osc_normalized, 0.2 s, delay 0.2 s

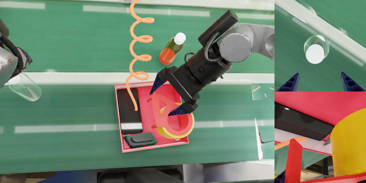R 267 20 144, -33 45 -83, -80 -60 0, 82. L 323 419 256, 23 16 -96, 57 -82 0, 59. Camera 146 200 833, 22 -15 -96, -4 -99 14

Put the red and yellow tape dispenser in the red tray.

[-0.009, 0.006, -0.145, 0.003, -0.002, -0.001, -0.23, 0.000, 0.000, 0.000, 0.000, 0.000, 0.000, -0.15]
